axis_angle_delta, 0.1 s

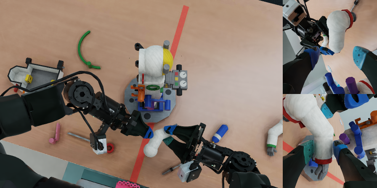R 224 -59 125, 19 97 -13, 49 2 87, 26. L 206 -1 155, -12 -83 -54, 22 51 -83, 49. Camera 60 -38 912, 30 9 -95, 28 -96 0

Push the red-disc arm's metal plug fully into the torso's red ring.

right position: 0.1 0.2 0.3; rotation: 0.24 -0.74 0.63 0.5; gripper: 0.0
left position: 0.0 0.0 0.0; rotation: 0.99 -0.09 0.12 0.1; gripper: 4.9
